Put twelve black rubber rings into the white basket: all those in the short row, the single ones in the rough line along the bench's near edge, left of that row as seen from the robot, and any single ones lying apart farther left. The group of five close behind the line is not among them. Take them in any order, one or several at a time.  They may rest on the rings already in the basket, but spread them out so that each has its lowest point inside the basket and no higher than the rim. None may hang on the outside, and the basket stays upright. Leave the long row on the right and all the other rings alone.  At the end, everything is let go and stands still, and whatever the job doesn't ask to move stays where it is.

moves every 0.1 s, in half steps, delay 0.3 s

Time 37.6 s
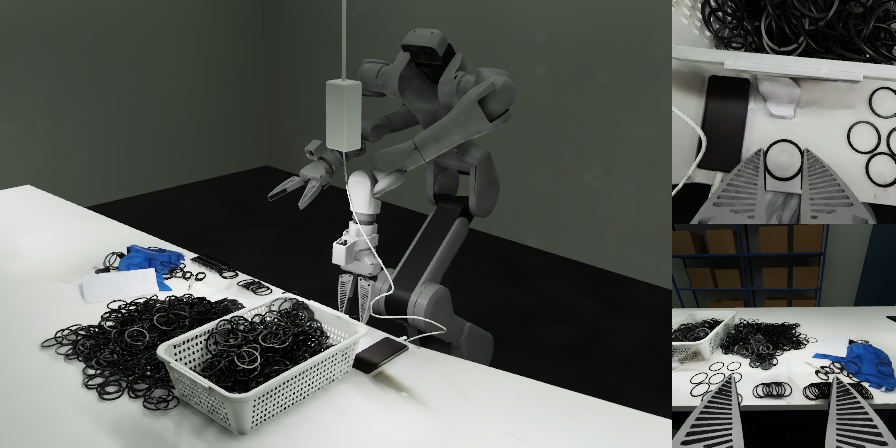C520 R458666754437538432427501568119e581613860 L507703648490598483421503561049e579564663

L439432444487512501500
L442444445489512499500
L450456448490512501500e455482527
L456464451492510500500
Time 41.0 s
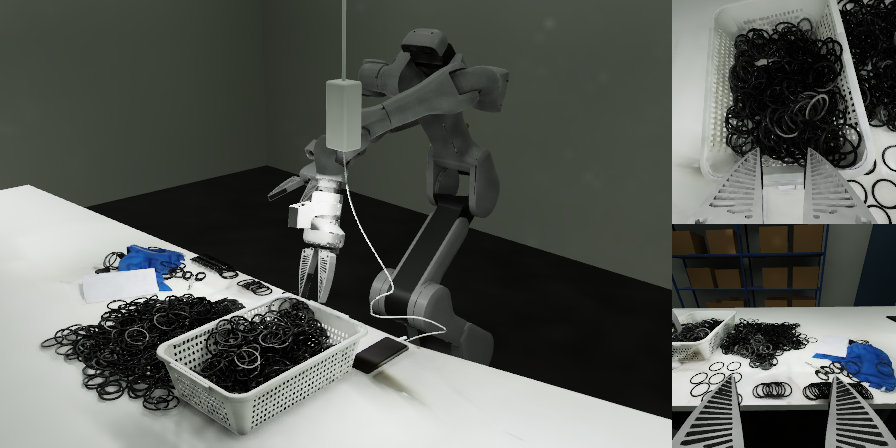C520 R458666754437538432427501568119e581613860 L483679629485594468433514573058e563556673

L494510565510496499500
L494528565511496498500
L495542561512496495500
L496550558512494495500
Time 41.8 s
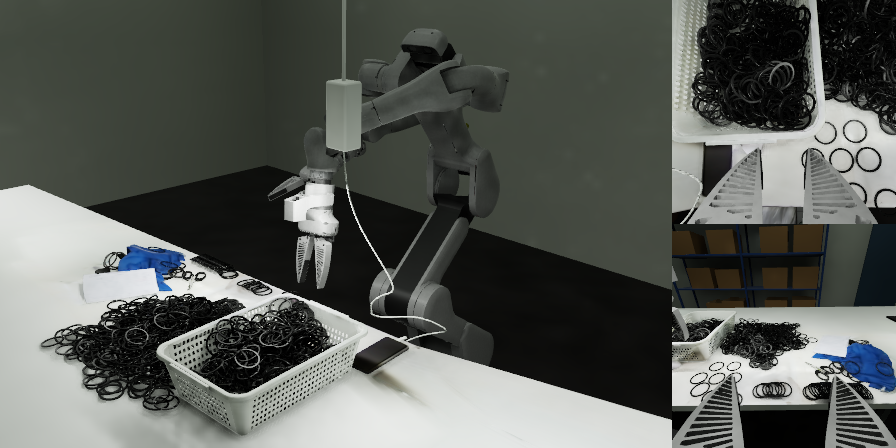C520 R458666754437538432427501568119e581613860 L481685650491597479429508570058e559558675

L496552555510496496500
L496550558511494498500
L497550559513494496500
L497550556512494495500
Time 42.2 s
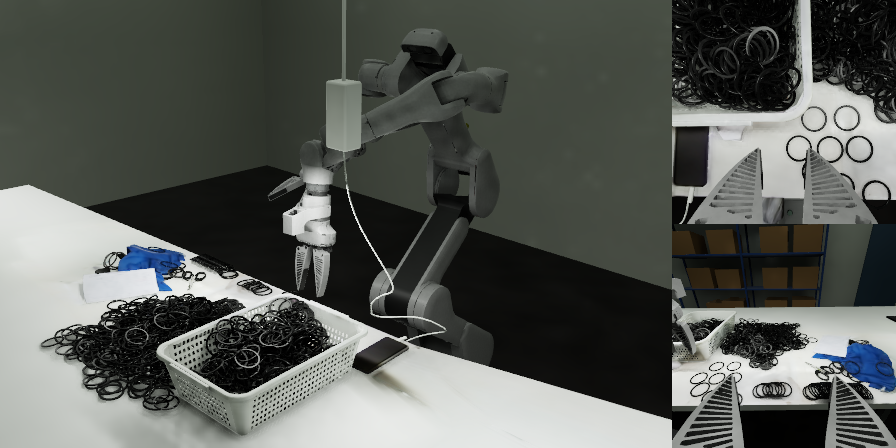C520 R458666754437538432427501568119e581613860 L481695660493599486427505568058e555564677

L497548554510496496500e490546501
L498532540507498499500e500536494
L507532526506498497500
L505528520
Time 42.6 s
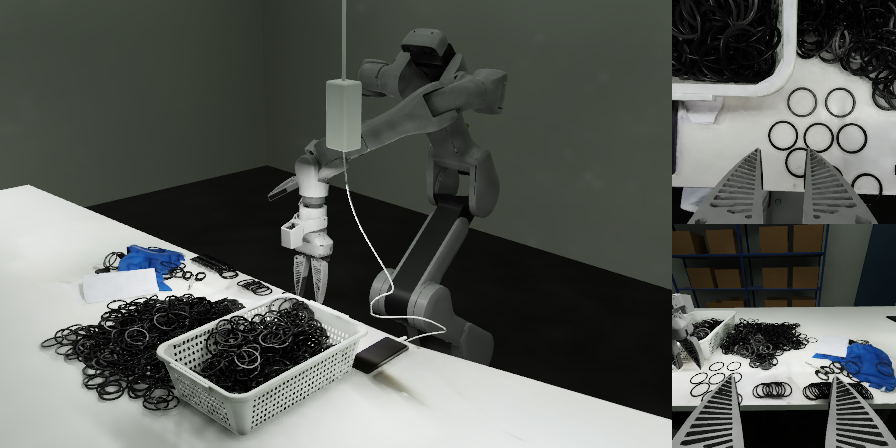C520 R458666754437538432427501568119e581613860 L479704671495600493425501566058e551571678

L499524523504498499500
L497520521
L498516518
L498512513503498500500e503520497
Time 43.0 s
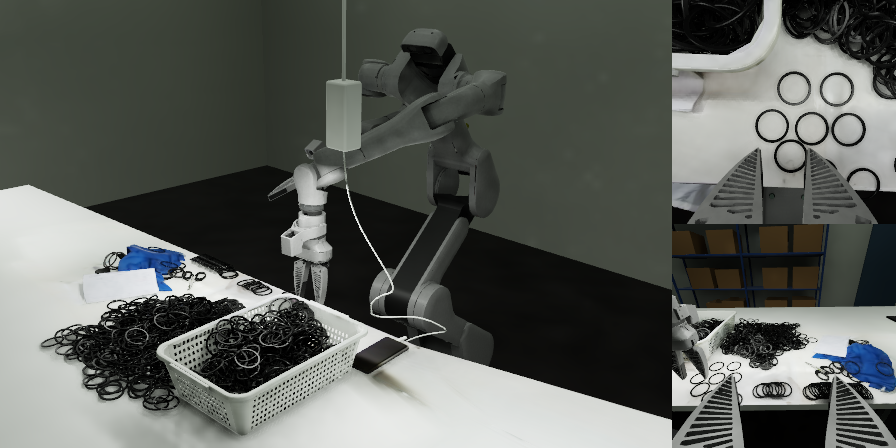C520 R458666754437538432427501568119e581613860 L480710674497600495424501565058e551576678

L500512508e504522496
L507516502
L506512503
L500508503
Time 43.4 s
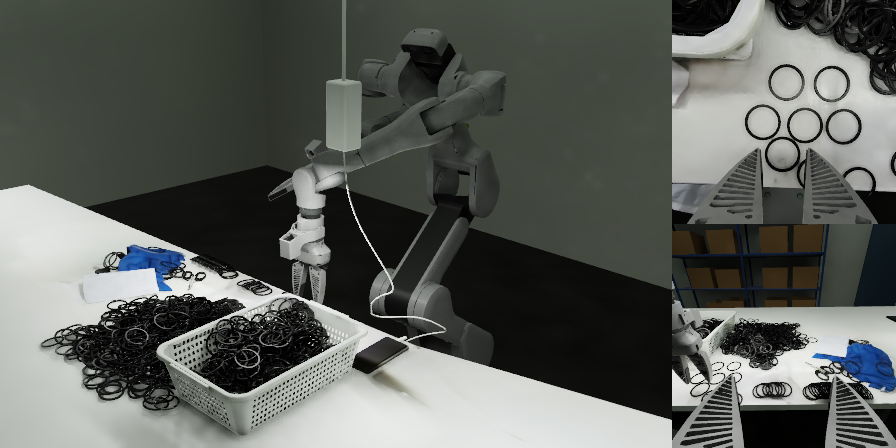C520 R458666754437538432427501568119e581613860 L479713677496600496423500564058e550579678

L498508504
L498506504
hold
hold
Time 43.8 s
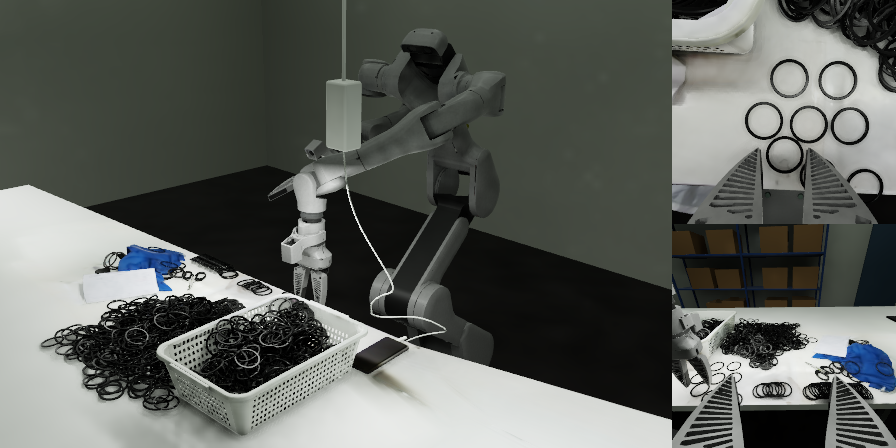C520 R458666754437538432427501568119e581613860 L480715677497600497423500564058e550581678

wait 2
L500506500
L500510500
L500512500
L501510499
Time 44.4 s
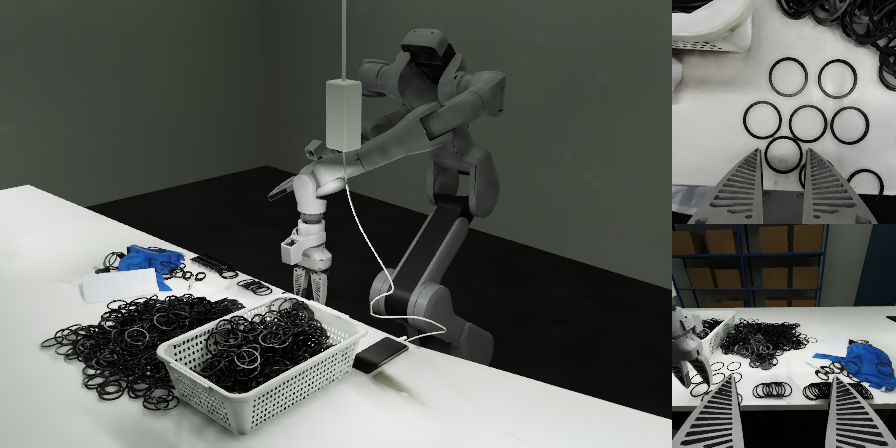C520 R458666754437538432427501568119e581613860 L479715678497600497423500564058e550581679

L503508500
L504508502
L503506503
L503506503
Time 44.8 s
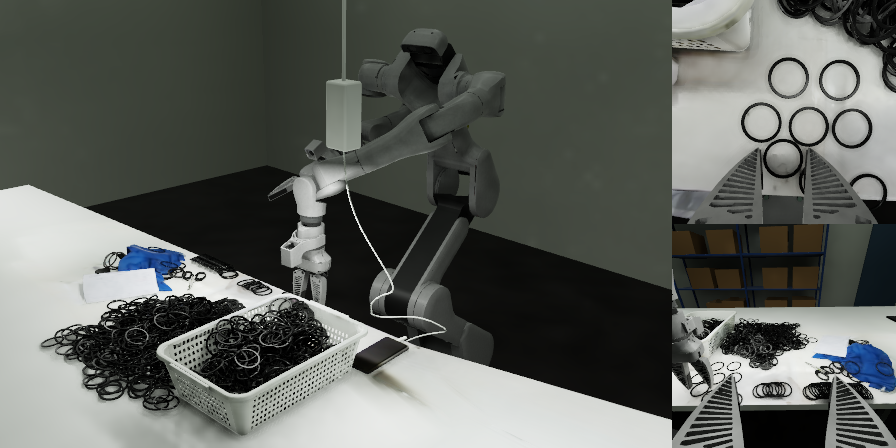C520 R458666754437538432427501568119e581613860 L479717677497600497423500564058e549582679

L501504501
L503504500
L503504500e503512497
L503504500e503512497
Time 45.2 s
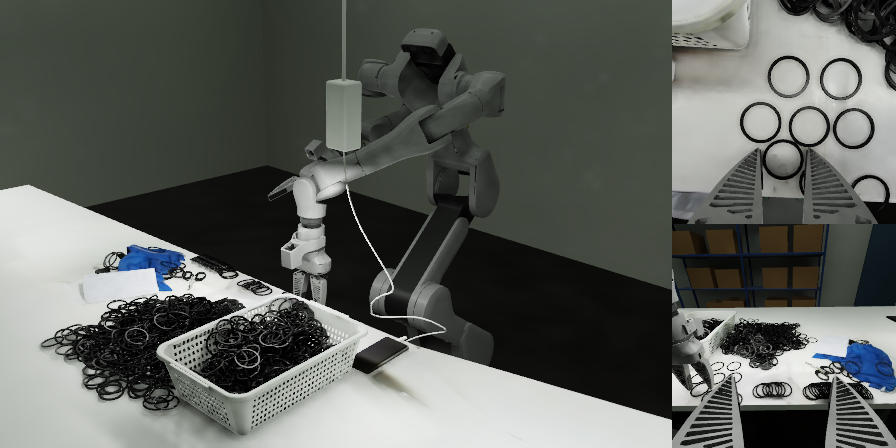C520 R458666754437538432427501568119e581613860 L479718677497600497423500564058e549583679

L504504502
L504504502
L506504500
L506504500
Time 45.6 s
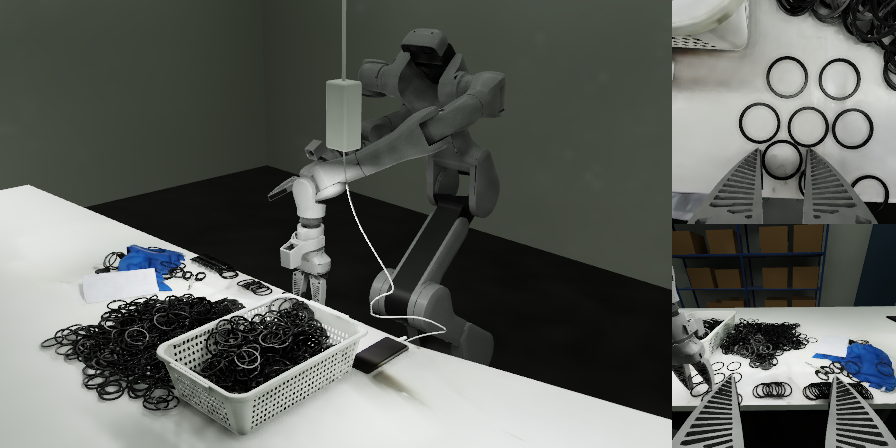C520 R458666754437538432427501568119e581613860 L479718677497600496423500564058e550584679

L504504502
L504504502
L506504500
L506504500
L504504502
L504504502
L506504500
L506500500
L504498502
L506498500
L506500500
L504500502
hold
L503500500501500499485
L503500500501500499485
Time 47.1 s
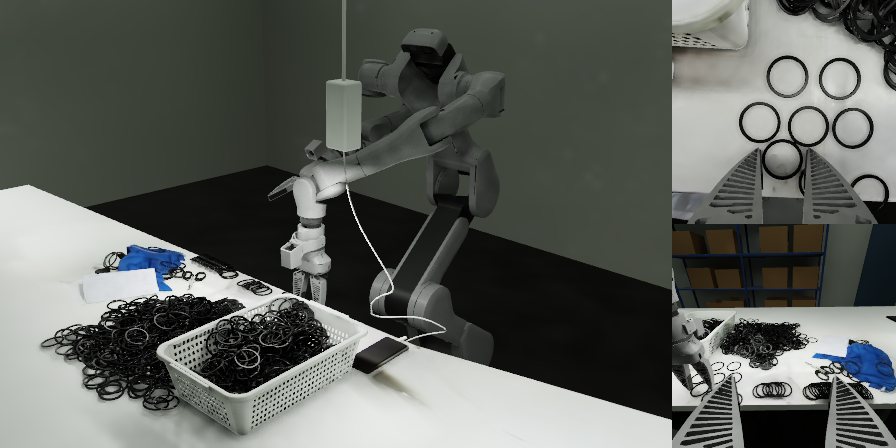C520 R458666754437538432427501568119e581613860 L479718678497600497423500564058e550584679

L501500501501500499494
L500500506501500499494
L501500504501500499494
L501482501500500500504
L500464497
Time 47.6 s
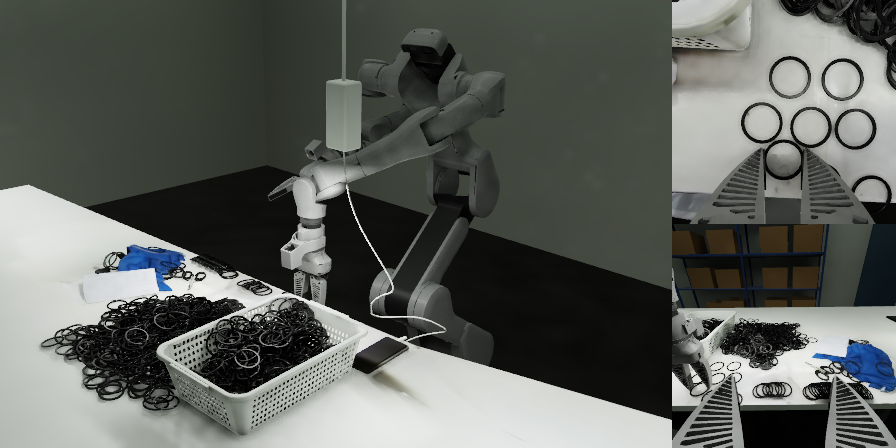C520 R458666754437538432427501568119e581613860 L479718677497600497423500564049e550584679

L496436477497500503500
L497418457496500504500
L497406440491502505500
L499404431487502506500
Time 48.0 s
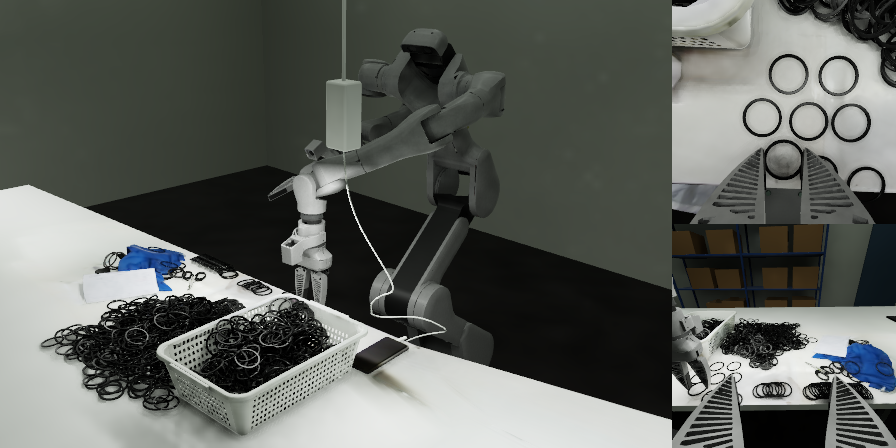C520 R458666754437538432427501568119e581613860 L480712677498600497424500565049e552580677

L498404429488504508500
L498404423487504509500
L502414415485504508500
L502422412484504506500
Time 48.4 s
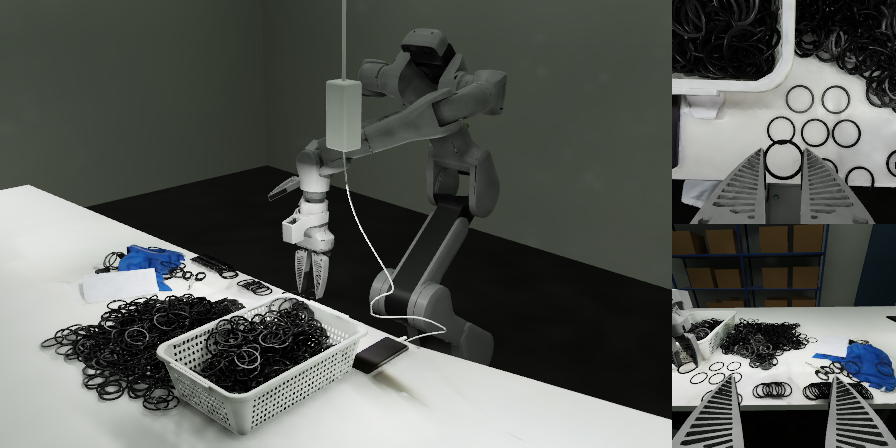C520 R458666754437538432427501568119e581613860 L480695666494599491425501566049e558569673

L500444419487502506500e515456502
L499462428490502507500e510464505
L498470426490502507500
L501480426490502504500
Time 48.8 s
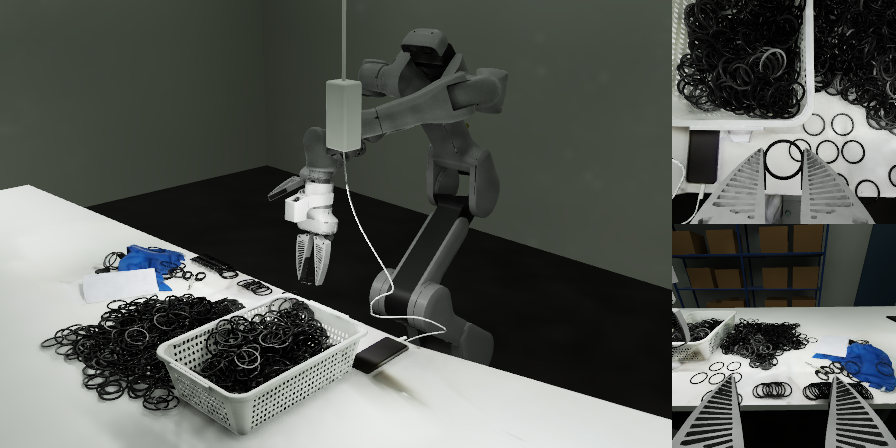C520 R458666754437538432427501568119e581613860 L481683653490598483426504567049e563561671

L505492425490502504500
L504496427491502505500
L506508430493500504500
L506516432493500501500e491510502
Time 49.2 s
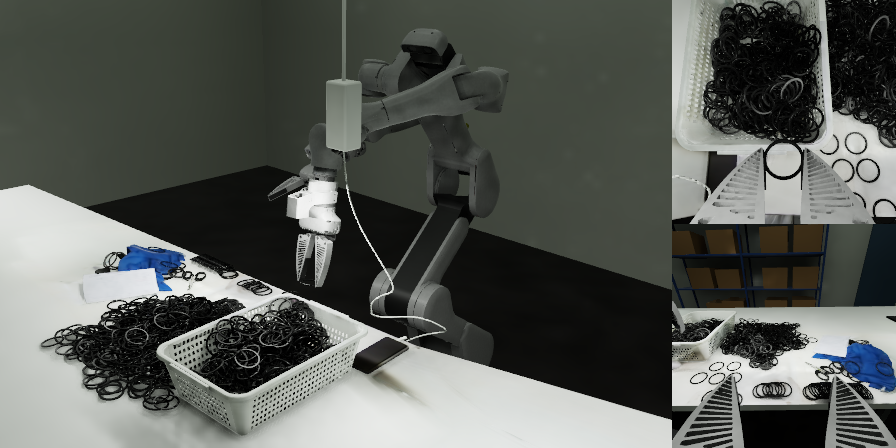C520 R458666754437538432427501568119e581613860 L481678638485596476428506569049e565558671

L506514459e490504504
L500514470496502501500
L502522466494502503500
L505524463
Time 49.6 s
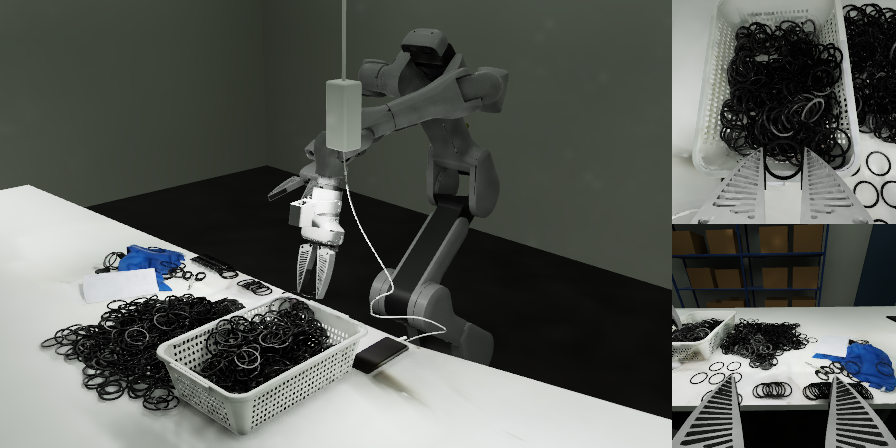C520 R458666754437538432427501568119e581613860 L482680626483595473427507568049e565560670

L503514473
L502514482497502500500
L502516485
L504516483
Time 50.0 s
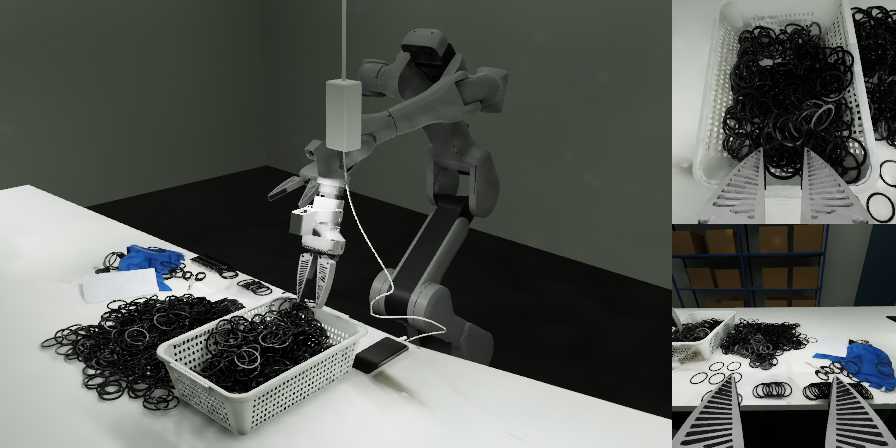C520 R458666754437538432427501568119e581613860 L482684621482594471428507569049e564562670

L504514486
L503512489
L502508490
L502508490
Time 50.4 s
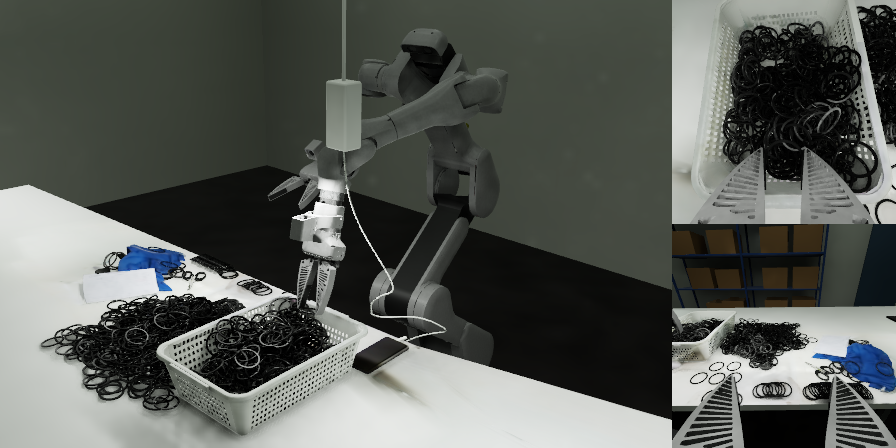C520 R458666754437538432427501568119e581613860 L482687618481594471428507569049e563564670

L502508490
L503510489
L503506492
L503502494
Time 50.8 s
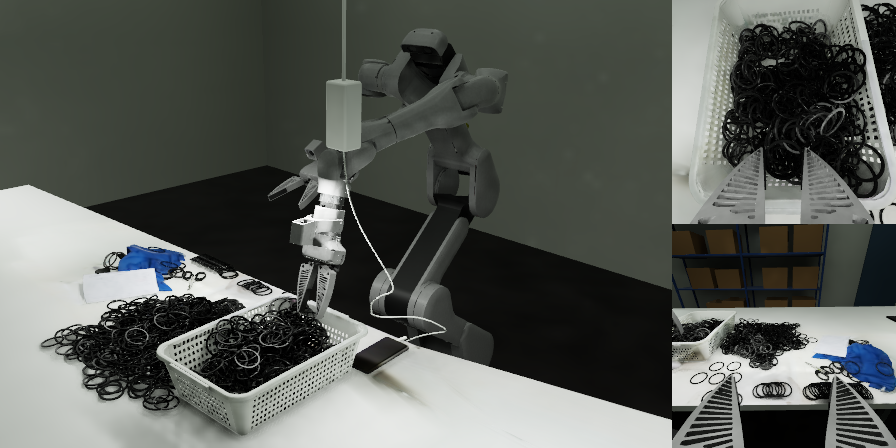C520 R458666754437538432427501568119e581613860 L482688617481594471428507569049e562565670

L502500496
L502500496
L502500496
hold
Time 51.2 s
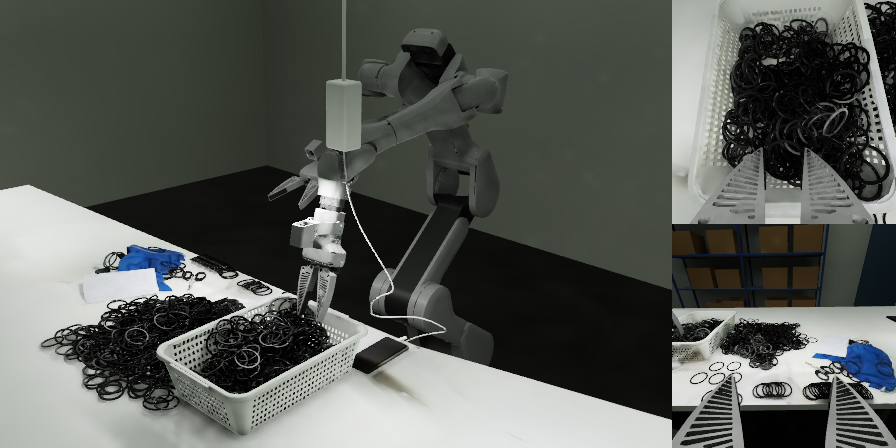C520 R458666754437538432427501568119e581613860 L482689617481594470428508569049e562566671

hold
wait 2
L501488501499500501514
L501476504499500501509
L496446525500500500505
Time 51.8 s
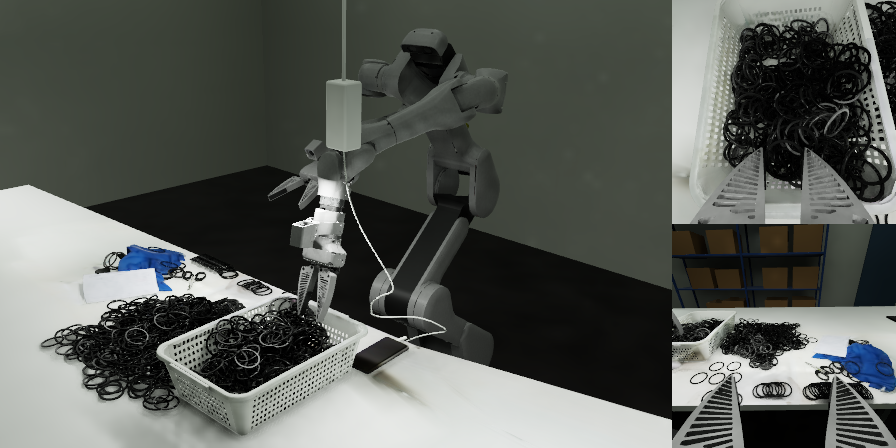C520 R458666754437538432427501568119e581613860 L482689616481594470429508570049e562565671

L490424552504500499500
L485430564507502499505
L490450563506502497505
L493470549
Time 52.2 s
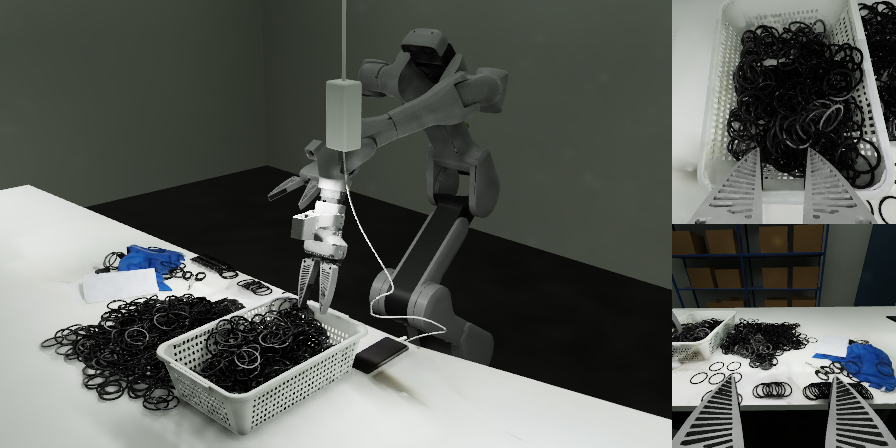C520 R458666754437538432427501568119e581613860 L483681622483594471429509570058e564561670

L492490551504504499500
L490506560507504496500
L490522566507502496500
L490532566507504496500
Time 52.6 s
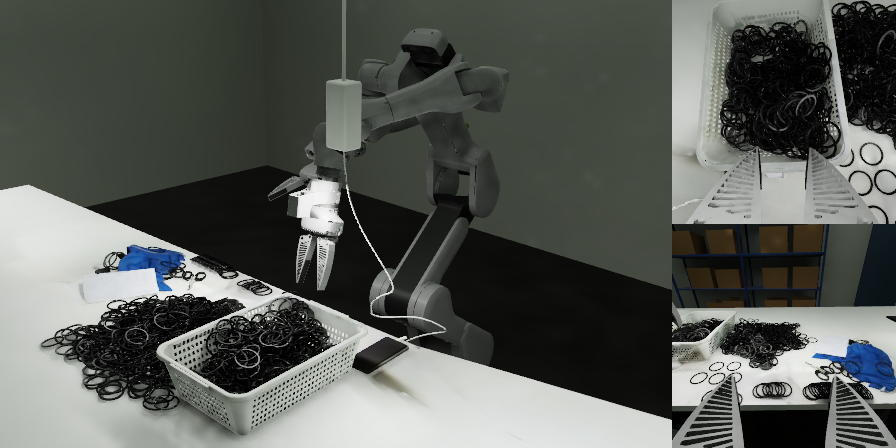C520 R458666754437538432427501568119e581613860 L482676633484595474431508572061e565556672

L492538566510504496500
L492538566510504496500
L492540566509504495500e471512515
L492540566509504495500e469514520
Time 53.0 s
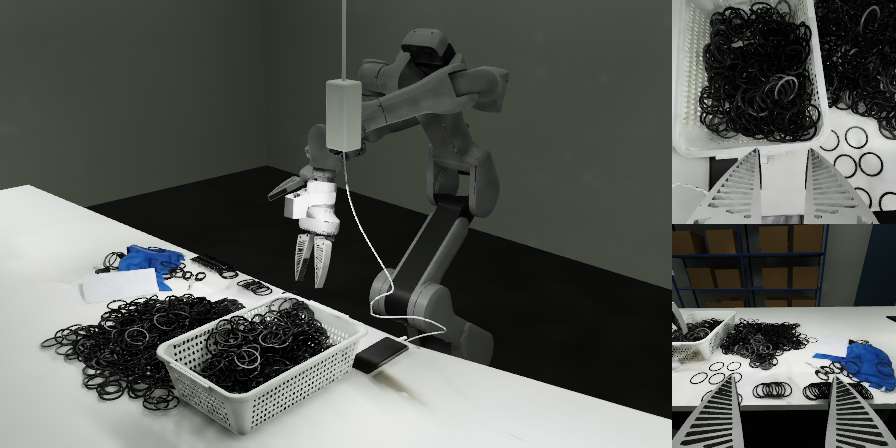C520 R458666754437538432427501568119e581613860 L481681645487597479433507574062e562558673

L488536565509504495500
L490538563509502495500
L494540565509504495500
L494540565509504495500
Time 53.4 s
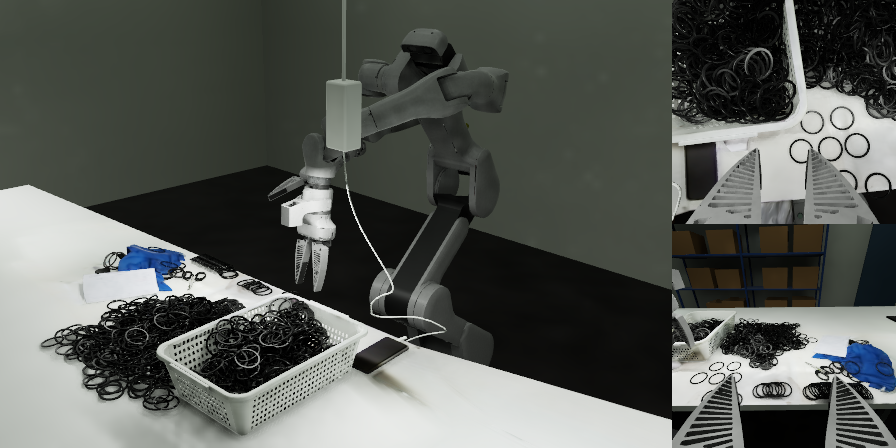C520 R458666754437538432427501568119e581613860 L479689657490598485436505577062e557561676

L494540565509502495500
L494540568509504495500
L494538568509504495500
L494538568509504495500
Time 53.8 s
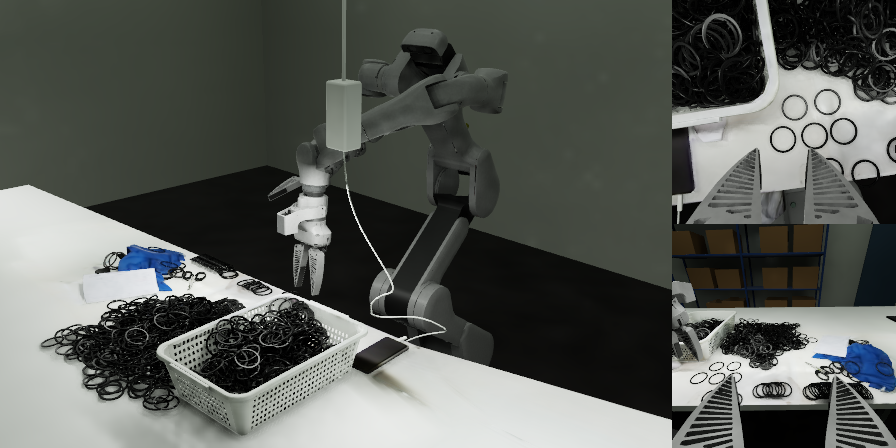C520 R458666754437538432427501568119e581613860 L478697669493599490438503579062e551566679

L495540566509504495500
L497536562507502496500
L498524545506500497500
L495520534504500499500
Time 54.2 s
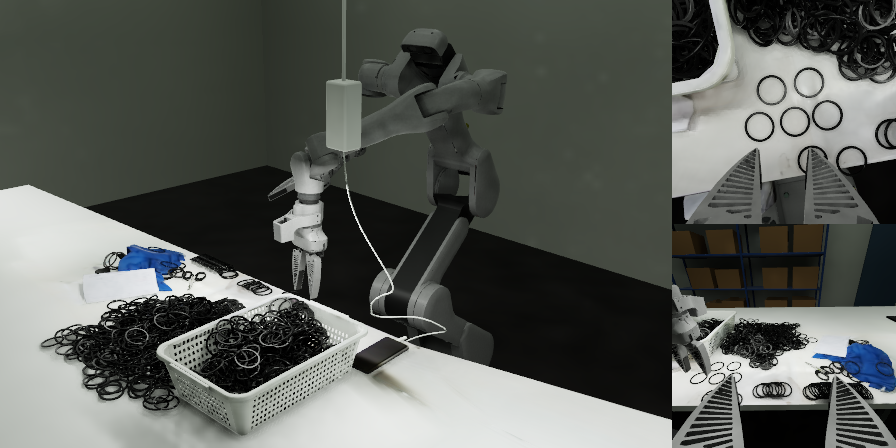C520 R458666754437538432427501568119e581613860 L477705680497600495441502581062e547571683

L494520529504500499500
L496520531
L496516528503502497500e494524505
L496512522e496522504
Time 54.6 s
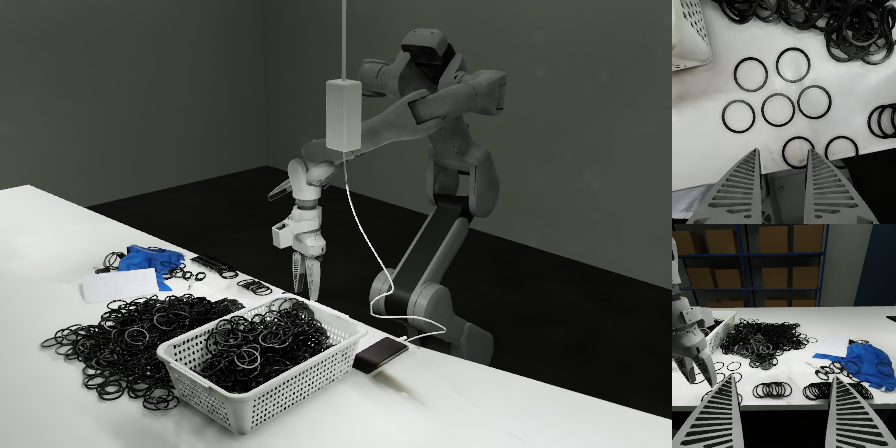C520 R458666754437538432427501568119e581613860 L477710687498600498442501581062e544576686

L504516513
L500512506
L499512501
L500512503
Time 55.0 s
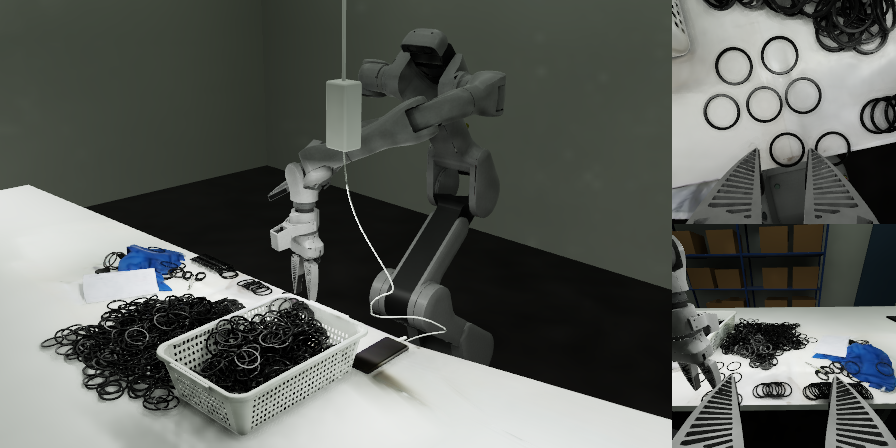C520 R458666754437538432427501568119e581613860 L477712692500600500443500582062e543579687

L498510504
L497510503
L497508500
L499504499
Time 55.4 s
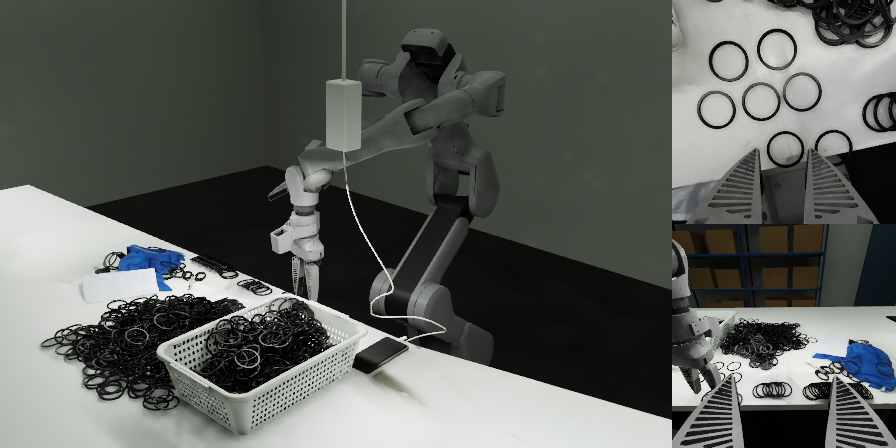C520 R458666754437538432427501568119e581613860 L477715693500600500443500582062e542581688

hold
hold
hold
hold
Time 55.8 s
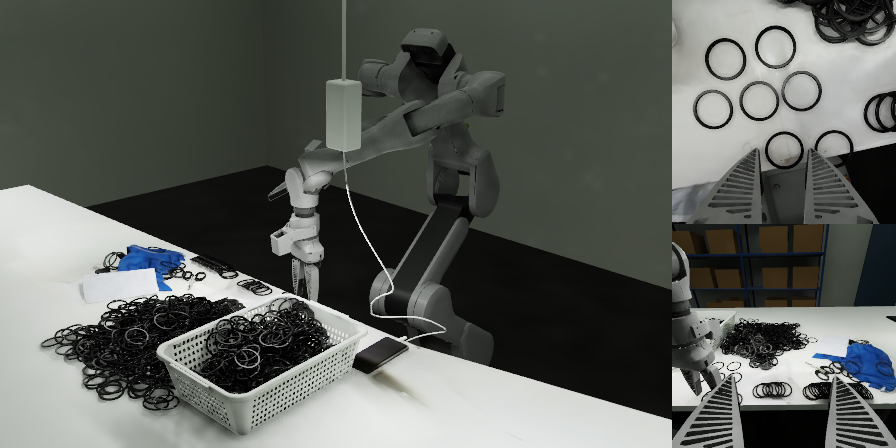C520 R458666754437538432427501568119e581613860 L477716693500600499443500582062e542582688

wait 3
L499504499
L499508499
L500510500
L500510503
L500508503503500500496
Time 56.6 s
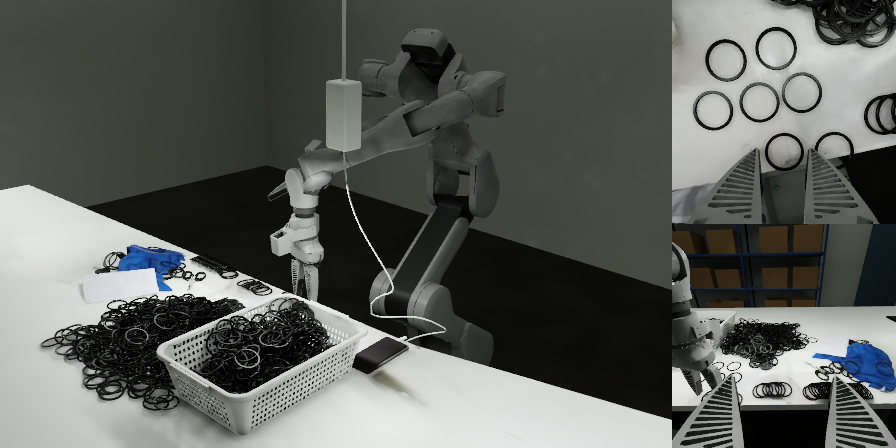C520 R458666754437538432427501568119e581613860 L476716692499600499442500582062e542582688

L503508503
L503504503
L501502501
hold
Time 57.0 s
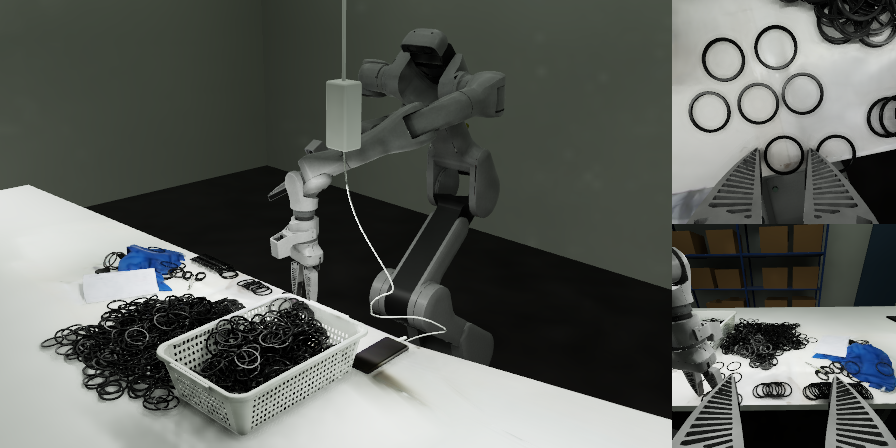C520 R458666754437538432427501568119e581613860 L476718693499600500442499582058e542583689

hold
hold
hold
hold
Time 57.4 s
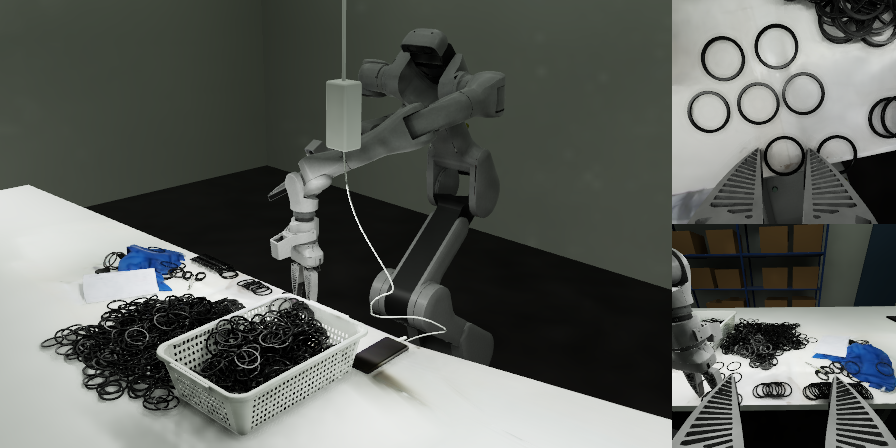C520 R458666754437538432427501568119e581613860 L476718692499600500442499581058e542584689

hold
L501500501500500500486
L501500501500500500486
L498500504500500500493
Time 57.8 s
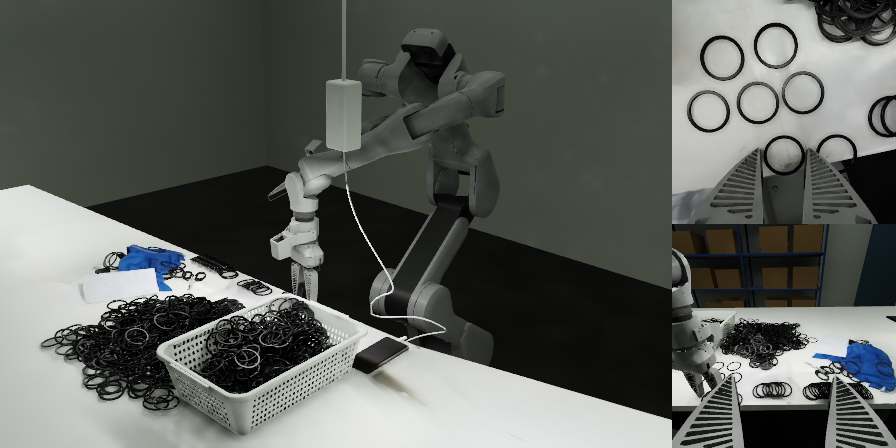C520 R458666754437538432427501568119e581613860 L476718692499600500442499582058e541584689

L498500504500500500494
L500500503500500500494
L500500500500500500494
L499482499500500500504
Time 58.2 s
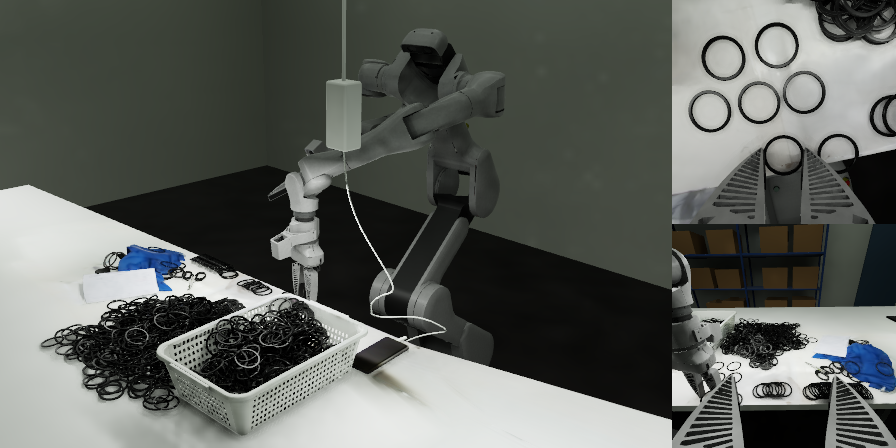C520 R458666754437538432427501568119e581613860 L476718692500600500443500582049e541583689

L499464496
L500438470497496503500
L503424449495494507500
L501416424489490512500
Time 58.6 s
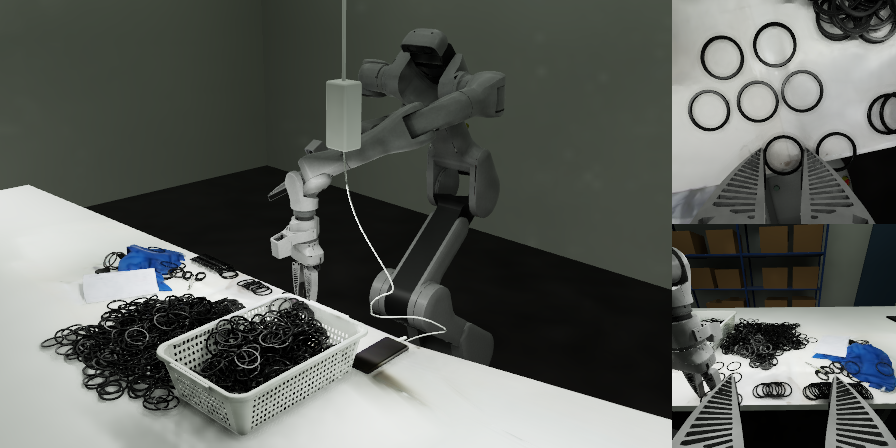C520 R458666754437538432427501568119e581613860 L477716693500600500443500582049e543581687

L503414411485488513500
L503414405482488516500
L502416401481486517500
L504424402481486517500
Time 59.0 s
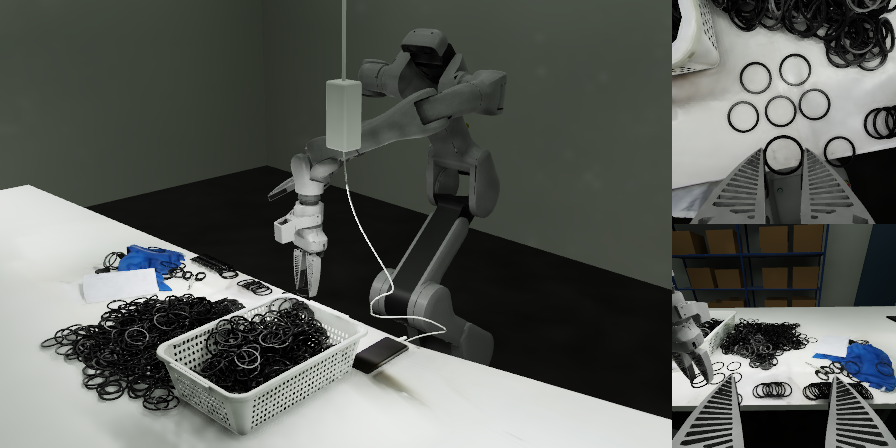C520 R458666754437538432427501568119e581613860 L478701681494600494439501579049e551570679

L505430404481486517500
L507446415484488515500
L507458424485490513500
L505470428487492512500e529472493
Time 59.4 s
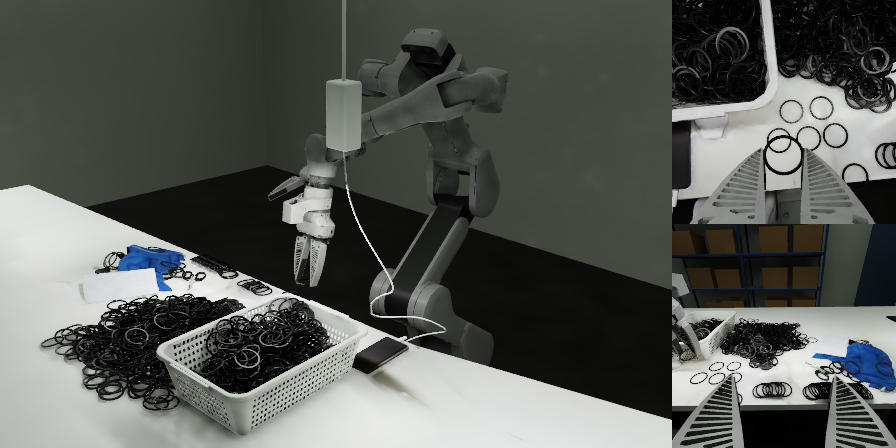C520 R458666754437538432427501568119e581613860 L478687664483597481432503573049e563560672

L504476429489492512500e524474497
L498476426488492514500
L501484426487490512500
L505492428488490511500
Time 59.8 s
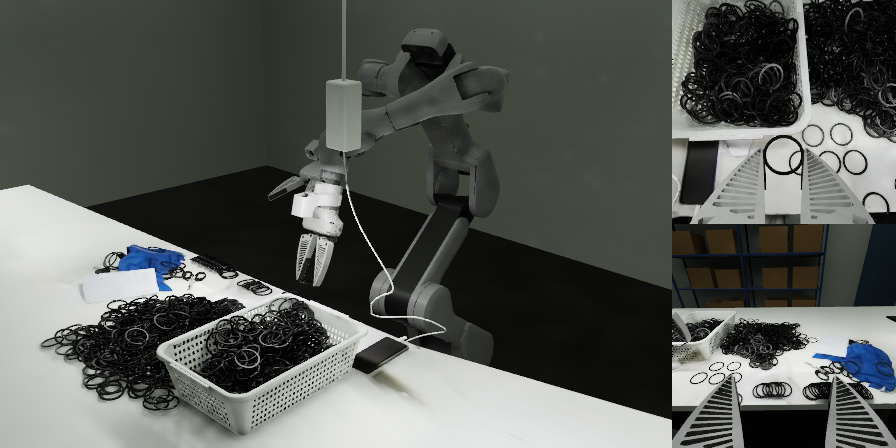C520 R458666754437538432427501568119e581613860 L480682650477593472428503569049e570556669

L504494429488492511500
L506496430488492511500
L508498431489492512500e510498496
L508500431491490511500e507500496
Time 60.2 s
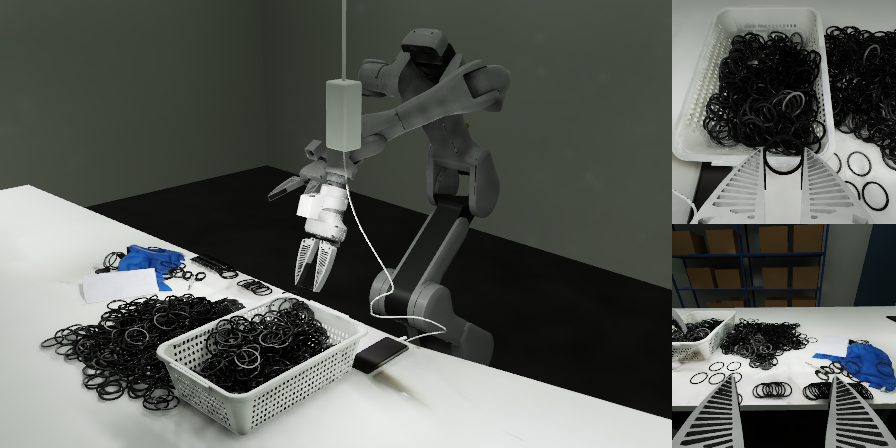C520 R458666754437538432427501568119e581613860 L480680635471588462424503565049e574555667

L498488429488492511500
L502500428488492511500
L509516430490492509500
L505512458494494505500
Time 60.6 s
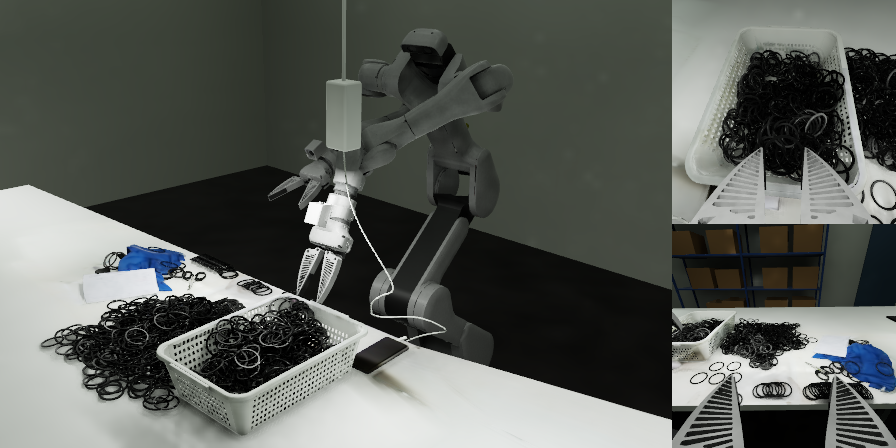C520 R458666754437538432427501568119e581613860 L480680622467583454420501561049e576556666

L506516468496496504500
L503520465496496504500
L506524462496494504500
L504514475496496504500
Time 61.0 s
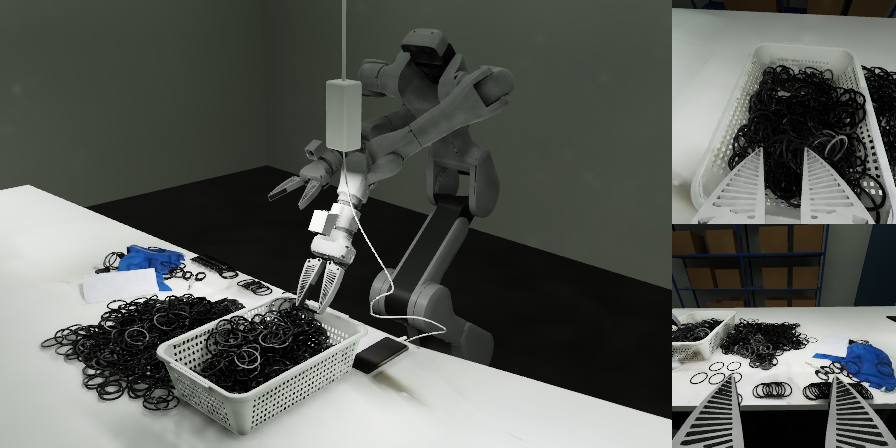C520 R458666754437538432427501568119e581613860 L481683613464579449418500558049e577560664

L502514485
L501514486
L504514483
L502512487
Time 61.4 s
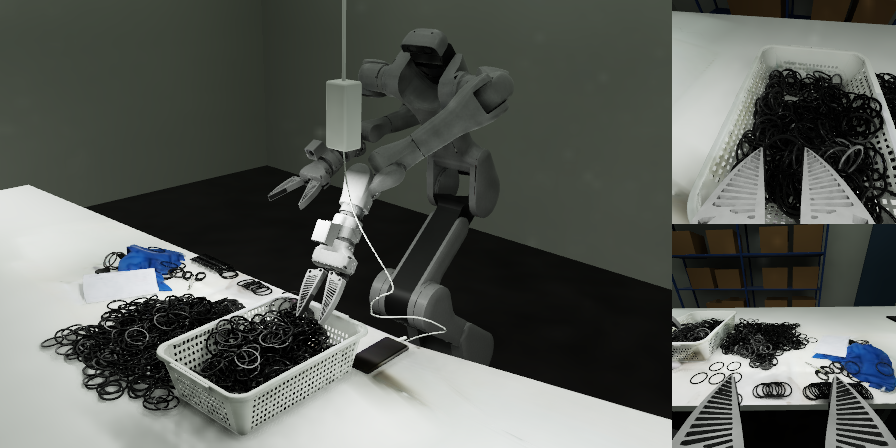C520 R458666754437538432427501568119e581613860 L482687608464577447417500556049e576564664

L501510489
L500508492
L502508493
L502510493
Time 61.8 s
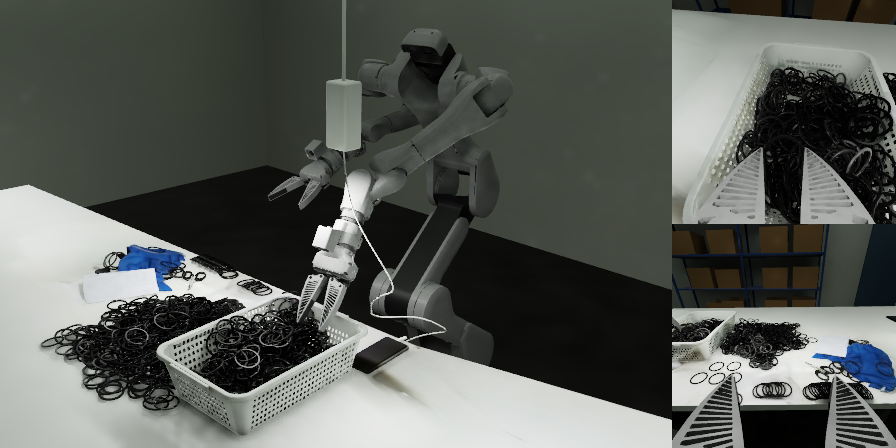C520 R458666754437538432427501568119e581613860 L482690605464577447417499555049e576566664

L502510490
L502506493
L502502496
hold
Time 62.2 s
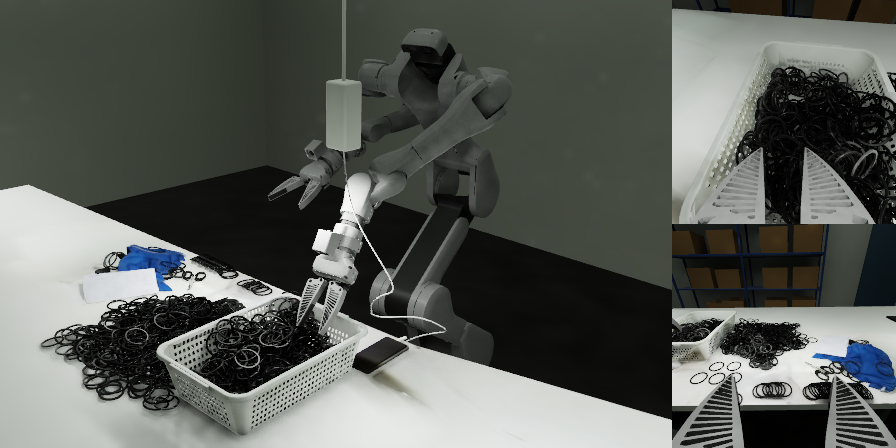C520 R458666754437538432427501568119e581613860 L482691604464576447417499555049e575567664

hold
hold
L500488503499500499514
L500478506499500499509
L491456535500502500505
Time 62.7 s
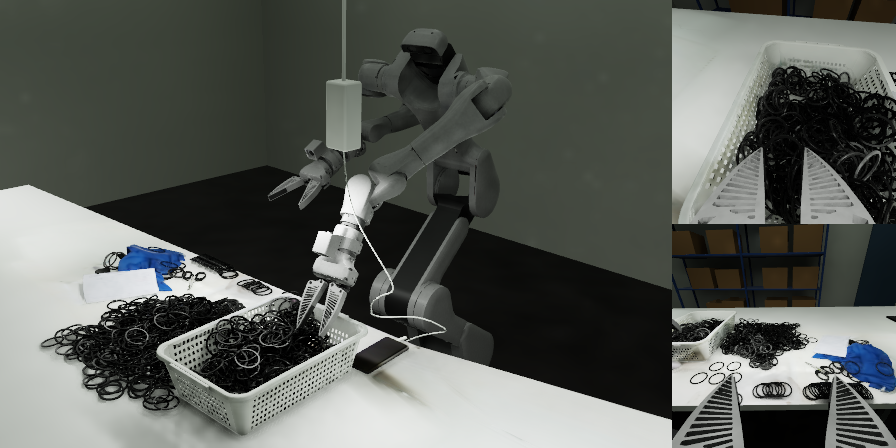C520 R458666754437538432427501568119e581613860 L482692603464576447417499555049e575566664

L487442563503500500500
L484448569504500499505
L486462562506502497505
L487478563506504495500
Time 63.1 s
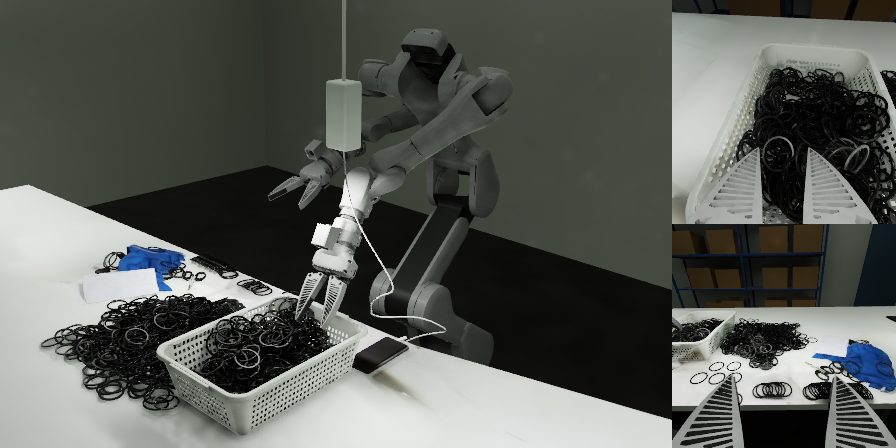C520 R458666754437538432427501568119e581613860 L481686611465577447417501556058e576563664

L485488567506506495500
L487494569507506493500
L488496570507504493500
L487496569507504493500
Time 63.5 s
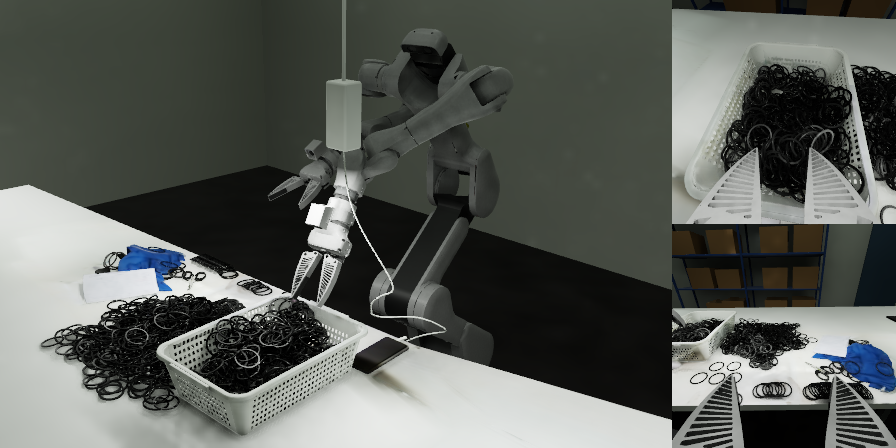C520 R458666754437538432427501568119e581613860 L479681623466580451419501559062e575558666

L487500569507504493500
L487498569509506492500e470476524
L489500572509506492500e469474525
L484494566507506493500
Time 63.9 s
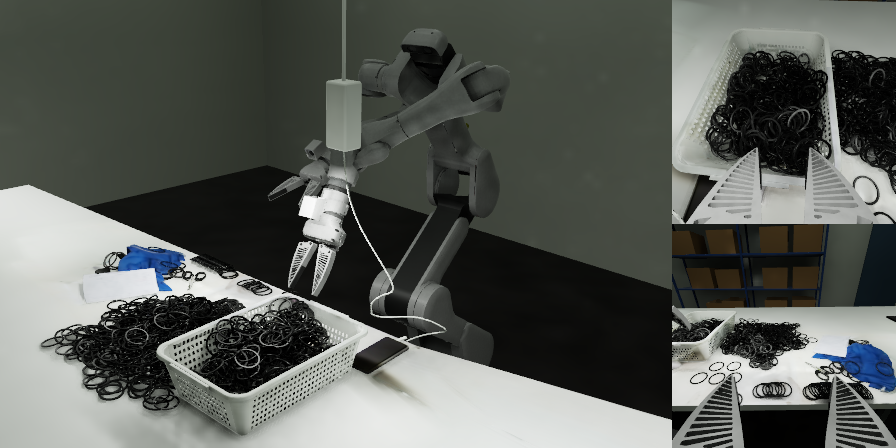C520 R458666754437538432427501568119e581613860 L476680636468584456421502561062e572555668

L485500567507506493500
L487508566507506493500
L488514567509504492500
L491522568509504492500
